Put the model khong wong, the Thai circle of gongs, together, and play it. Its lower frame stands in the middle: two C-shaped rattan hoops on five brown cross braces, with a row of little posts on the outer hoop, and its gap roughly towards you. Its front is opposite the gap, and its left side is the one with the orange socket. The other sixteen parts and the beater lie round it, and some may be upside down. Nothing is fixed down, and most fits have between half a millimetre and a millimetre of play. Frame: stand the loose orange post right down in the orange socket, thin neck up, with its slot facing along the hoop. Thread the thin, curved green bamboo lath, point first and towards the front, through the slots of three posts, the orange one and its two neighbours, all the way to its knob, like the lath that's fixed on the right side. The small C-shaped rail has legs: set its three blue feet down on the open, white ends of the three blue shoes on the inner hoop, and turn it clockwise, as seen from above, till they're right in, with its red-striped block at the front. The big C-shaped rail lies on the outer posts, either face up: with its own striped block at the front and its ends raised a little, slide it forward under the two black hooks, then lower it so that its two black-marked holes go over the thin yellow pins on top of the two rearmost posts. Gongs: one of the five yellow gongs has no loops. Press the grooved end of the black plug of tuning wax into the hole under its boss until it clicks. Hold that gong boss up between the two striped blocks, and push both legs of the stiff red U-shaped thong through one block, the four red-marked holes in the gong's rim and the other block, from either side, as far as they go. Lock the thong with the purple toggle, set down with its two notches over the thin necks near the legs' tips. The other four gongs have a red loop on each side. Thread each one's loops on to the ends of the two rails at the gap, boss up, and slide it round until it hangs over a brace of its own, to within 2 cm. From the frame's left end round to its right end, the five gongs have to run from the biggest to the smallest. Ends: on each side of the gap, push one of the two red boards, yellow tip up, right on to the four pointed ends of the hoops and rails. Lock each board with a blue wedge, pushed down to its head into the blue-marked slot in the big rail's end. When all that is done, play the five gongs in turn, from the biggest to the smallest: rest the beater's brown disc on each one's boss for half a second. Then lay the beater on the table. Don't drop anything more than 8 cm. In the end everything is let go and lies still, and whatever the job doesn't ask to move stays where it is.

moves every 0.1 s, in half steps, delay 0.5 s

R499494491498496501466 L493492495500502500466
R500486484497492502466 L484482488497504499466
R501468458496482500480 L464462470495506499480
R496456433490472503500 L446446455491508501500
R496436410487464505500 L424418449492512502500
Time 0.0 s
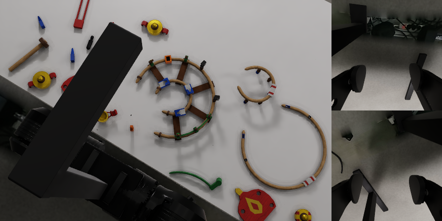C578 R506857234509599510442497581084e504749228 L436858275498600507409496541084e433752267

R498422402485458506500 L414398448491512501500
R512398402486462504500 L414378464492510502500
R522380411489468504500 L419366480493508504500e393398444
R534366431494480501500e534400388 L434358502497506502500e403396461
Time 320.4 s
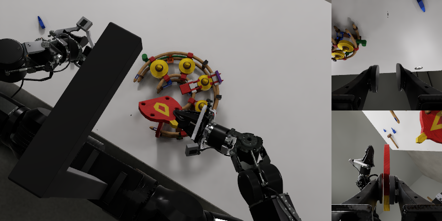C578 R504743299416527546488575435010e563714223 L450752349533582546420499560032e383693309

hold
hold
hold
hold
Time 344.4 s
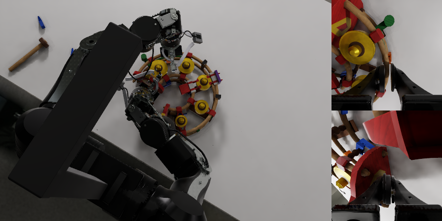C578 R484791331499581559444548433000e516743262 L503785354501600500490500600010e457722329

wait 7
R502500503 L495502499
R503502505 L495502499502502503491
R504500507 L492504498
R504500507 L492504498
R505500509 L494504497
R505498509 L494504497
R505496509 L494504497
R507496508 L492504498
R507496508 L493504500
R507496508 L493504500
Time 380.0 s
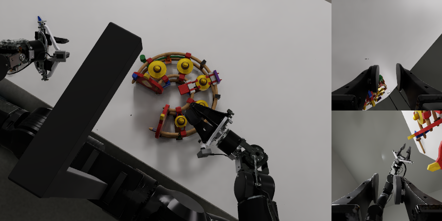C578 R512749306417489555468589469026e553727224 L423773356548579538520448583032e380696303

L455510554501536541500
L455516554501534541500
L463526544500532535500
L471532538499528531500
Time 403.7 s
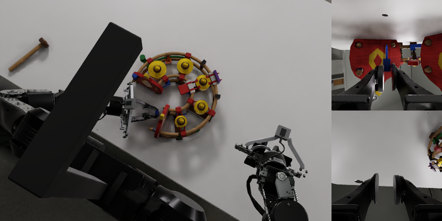C578 R566752280525582552409501542026e562693203 L494785307595531494507497600013e404736301

L504496467491508496490
L505494465491508496490
L502496476494506497490
L501498486
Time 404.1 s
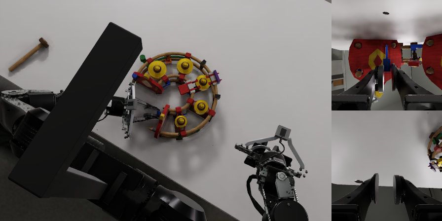C578 R566752280525582552409501542026e562693203 L495785307595532494507497600013e405737301

L501498490
L500500493
L500500496
hold
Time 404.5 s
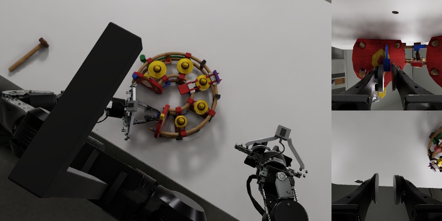C578 R566752280525582552409501542026e562693203 L495785304595531491510499600013e405737301

hold
hold
hold
L489500502
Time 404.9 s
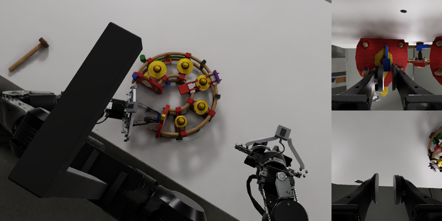C578 R566752280525582552409501542026e562693203 L495785303595531490510499599014e405737301

L479502503
L474490503
L473476504
L480452505
L486438508503500505490
L488440500503508505490
L488450488506516506490
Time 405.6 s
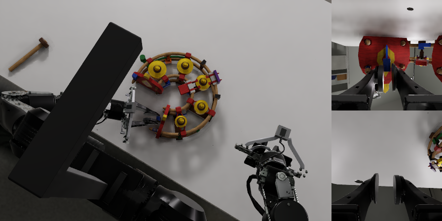C578 R566752280525582552409501542026e562693203 L494783302595529489511501599014e403736301

L489466481506522506490
L490474478506526506490
L495490484505520504490
L505498493505512501490
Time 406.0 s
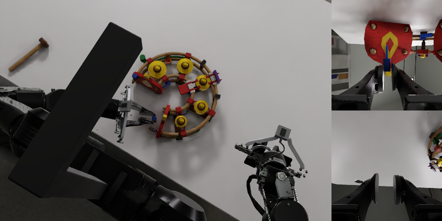C578 R566752280525582552409501542026e562693203 L492773300594530486514502599014e398731303

L508508498504504502490
L511512503
L507510505
L504506507
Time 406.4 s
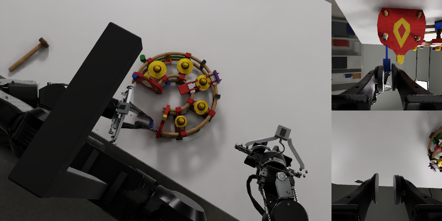C578 R566752280525582552409501542026e562693203 L490767295590533471530501595014e397728305

L500502507
L500502507
L500504507
L500504507
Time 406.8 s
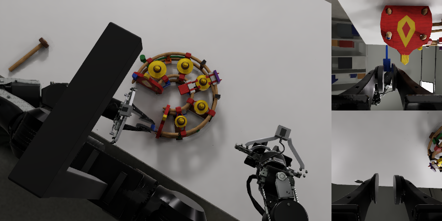C578 R566752280525582552409501542026e562693203 L492768293589534469533501594014e398728306

L499502505
L500502504
L499502503
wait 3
L503504501501500502490
L503510501502502503490
L503508501
L503504498
L501504495
L500506493
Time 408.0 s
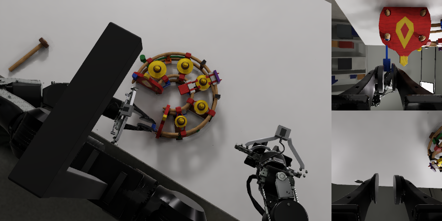C578 R566752280525582552409501542026e562693203 L492769294589535469533500595014e399729306

L500506493
L500504493
L501502497
L504502502
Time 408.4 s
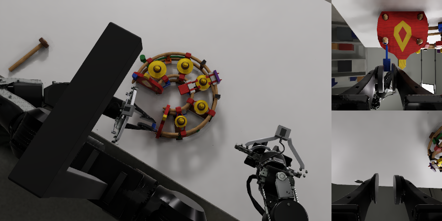C578 R566752280525582552409501542026e562693203 L492771294588537470533499594014e399729306

L503504501
L501506497
L499506494
L498508492
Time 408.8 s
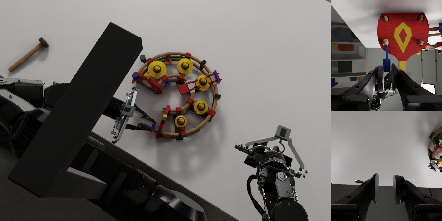C578 R566752280525582552409501542026e562693203 L492771294588536470533499594014e399729306

L497508495e502496508
L499508498e504496511
L497508495
L495508491
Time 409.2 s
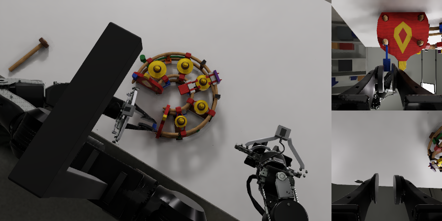C578 R566752280525582552409501542026e562693203 L492771294588535469533499594014e400730306

L495510491
L496512493
L495516491
L498516489
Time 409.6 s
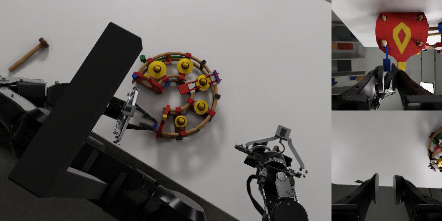C578 R566752280525582552409501542026e562693203 L493772295589535470532498595014e400730307

L498520489
L498522489
L498520489
L499516487
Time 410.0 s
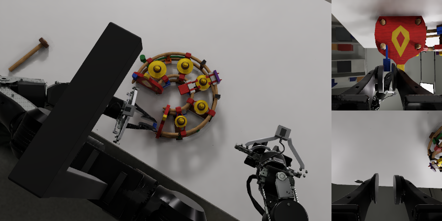C578 R566752280525582552409501542026e562693203 L492774295588536471532498595014e401730307

L499510487
L497506488
L497506488
L497506488
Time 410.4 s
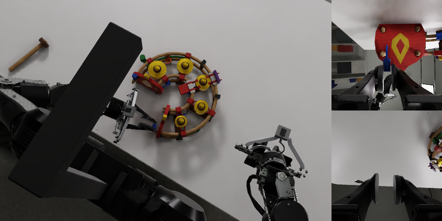C578 R566752280525582552409501542026e562693203 L492777296588536471532498595014e402731307

L497506488
L497506488
L497506488
L497506490
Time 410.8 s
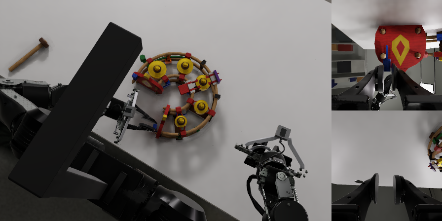C578 R566752280525582552409501542026e562693203 L493778295589535471532498595014e402732307

L497506490
L497506490
L497506490
L497506490
L497506490
L497506490
L497506490
L497506490
L497506490
L498496497
L498488501
L498476501
L499466503
L498454501
L499448498499500494490
L500458496
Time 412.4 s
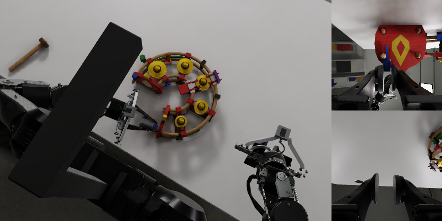C578 R566752280525582552409501542026e562693203 L493778295589536471532499595013e402731307

L498474492
L498492501
L500500504
L501502509
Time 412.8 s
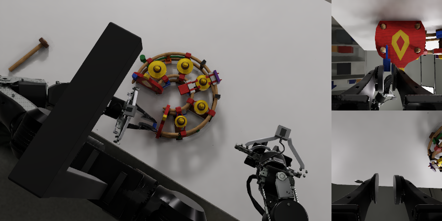C578 R566752280525582552409501542026e562693203 L492773295588538471532498595013e401730307

L503500510
L505496513
L505492513
L505490513
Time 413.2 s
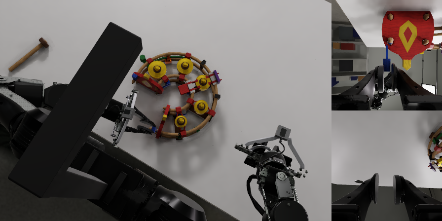C578 R566752280525582552409501542026e562693203 L491771292588537468534500594013e399729307

L505490513
L505490513
L504492511
L502494508
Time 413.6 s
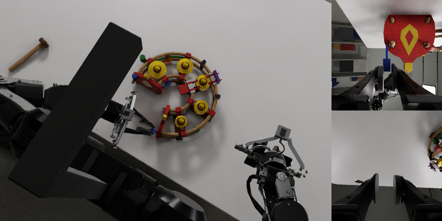C578 R566752280525582552409501542026e562693203 L491772291587537468534500594013e399729307

L501496506
L502498503
hold
hold
hold
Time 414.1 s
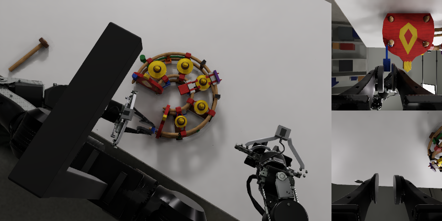C578 R566752280525582552409501542026e562693203 L492771292588536469533499594013e399729307

hold
L501498502
L502496503
L501496506
L501498506
L499500505
hold
L498502504
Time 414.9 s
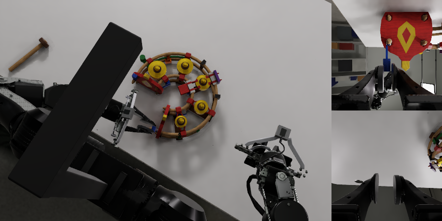C578 R566752280525582552409501542026e562693203 L492771293589535470533499595013e399729307

L498502504
hold
hold
L497504499
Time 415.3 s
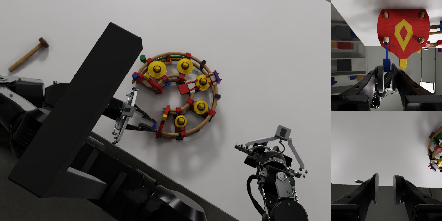C578 R566752280525582552409501542026e562693203 L493770294589535470532499595013e400729307

hold
hold
hold
hold
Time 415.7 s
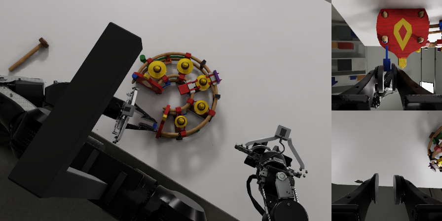C578 R566752280525582552409501542026e562693203 L492770294589535470533499595013e400729307

hold
L499500498
L498502497
L498502497
hold
hold
hold
hold
hold
L499500498
hold
L501500497
L501502497
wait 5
L499502498
L499504498
